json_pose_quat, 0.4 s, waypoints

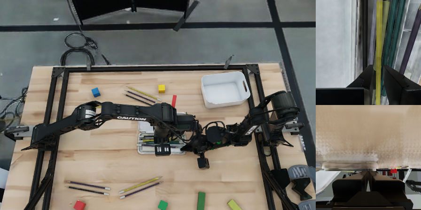R -35 -108 21, -8 87 -49, -100 -9 0, 0. L 13 -11 37, 0 6 -100, -100 -5 -1, 11. Camera -302 -3 1035, 42 0 -91, -2 -100 -1
{"right": {"position": [-0.035, -0.108, 0.021], "rotation": [0.340, -0.639, 0.581, 0.373], "gripper": 0.000}, "left": {"position": [0.013, -0.011, 0.037], "rotation": [0.022, -0.724, 0.689, 0.018], "gripper": 0.011}}

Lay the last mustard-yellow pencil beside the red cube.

{"right": {"position": [-0.034, -0.111, 0.016], "rotation": [0.331, -0.644, 0.587, 0.362]}, "left": {"position": [0.012, -0.012, 0.025], "rotation": [0.021, -0.731, 0.682, 0.017]}}
